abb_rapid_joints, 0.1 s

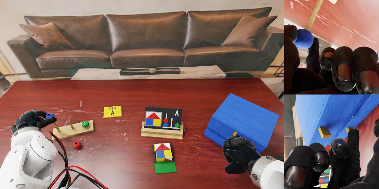R joints -72 -13 31 -114 -101 1 18, 409 -356 101, 19 -68 -71, -91 -39 13, 25, tips -53 -138 167, -25 -167 161, -30 -151 102, -14 -149 95, -3 -130 70. L joints 86 -90 -101 -89 71 31 -2, 559 369 116, 77 -28 -57, 34 94 0, 27, tips -25 136 201, -10 164 190, -1 133 118, 2 131 100, 14 126 83. Camera 165 -9 616, 73 1 -68, 1 -100 0
T_ROB_R: MoveAbsJ [-71.9,-12.8,30.9,-114.2,-100.5,0.9,17.6], vmax, fine, tool0;
T_ROB_R: g_MoveTo 25.1;
T_ROB_R: Set_thumb [-52.8,-138.0,167.0];
T_ROB_R: Set_index [-25.4,-166.9,160.6];
T_ROB_R: Set_middle [-30.3,-150.8,101.7];
T_ROB_R: Set_ring [-13.8,-149.2,95.2];
T_ROB_R: Set_little [-2.6,-130.1,69.5];
T_ROB_L: MoveAbsJ [86.0,-89.6,-101.5,-88.7,70.7,30.9,-1.7], vmax, fine, tool0;
T_ROB_L: g_MoveTo 27.4;
T_ROB_L: Set_thumb [-25.1,136.4,200.7];
T_ROB_L: Set_index [-10.2,163.6,189.6];
T_ROB_L: Set_middle [-0.8,133.3,118.1];
T_ROB_L: Set_ring [2.2,131.3,99.6];
T_ROB_L: Set_little [14.2,126.0,83.3];

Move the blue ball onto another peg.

T_ROB_R: g_MoveTo 28.2;
T_ROB_R: Set_thumb [-52.6,-138.1,167.1];
T_ROB_R: Set_index [-25.3,-166.8,160.6];
T_ROB_R: Set_ring [-13.9,-149.2,95.1];
T_ROB_L: MoveAbsJ [86.1,-89.9,-101.7,-87.5,70.3,30.3,-0.5], vmax, fine, tool0;
T_ROB_L: g_MoveTo 10.4;
T_ROB_L: Set_thumb [-25.2,136.2,200.8];
T_ROB_L: Set_index [-10.2,163.8,189.7];
T_ROB_L: Set_middle [-0.9,133.3,117.9];
T_ROB_L: Set_little [14.3,125.9,83.5];
